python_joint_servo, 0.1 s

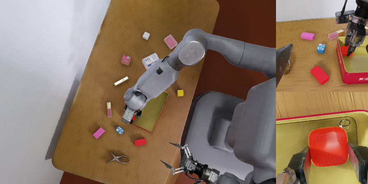R joints -154 -91 73 59 82 -31 -24, 510 85 19, 2 19 -98, 99 -13 -1, 46. L joints 126 -74 -34 -135 -8 -8 1, 301 209 224, 95 -16 -26, -17 -99 -2, 88. Camera 445 180 1448, 5 -16 -99, -95 -31 0
right.servo_j([-2.684, -1.595, 1.277, 1.036, 1.431, -0.543, -0.418])
right.gripper.move(0.046)
left.servo_j([2.198, -1.293, -0.601, -2.353, -0.144, -0.144, 0.021])
left.gripper.move(0.088)

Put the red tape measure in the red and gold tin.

right.servo_j([-2.684, -1.596, 1.277, 1.035, 1.431, -0.544, -0.418])
right.gripper.move(0.037)
